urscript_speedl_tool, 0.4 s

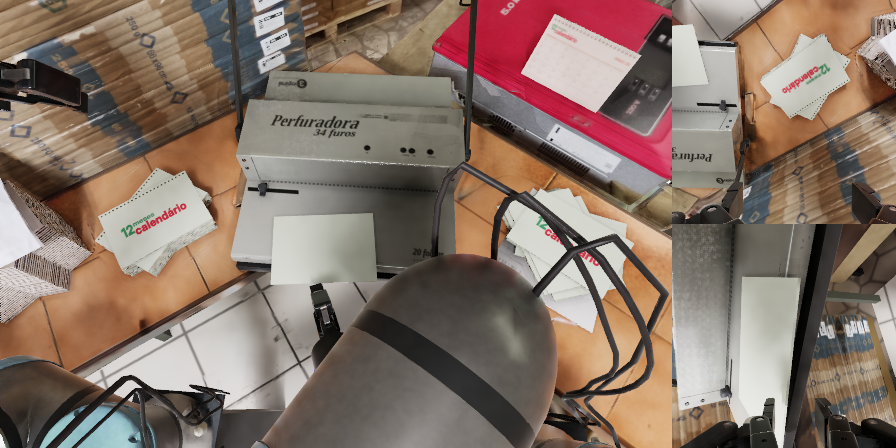R -58 698 178, -26 51 82, 11 86 -50, 36. L -351 347 323, 1 89 45, -100 -2 5, 87. Camera 768, -4 91 42, 100 4 0

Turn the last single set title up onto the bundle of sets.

speedl(in_tool([0.001, -0.001, 0.001, -0.01, -0.01, 0.00]), a=5) # right
rq_move(150) # right
speedl(in_tool([0.000, 0.000, 0.000, 0.00, 0.00, 0.00]), a=5) # left
rq_move(1) # left
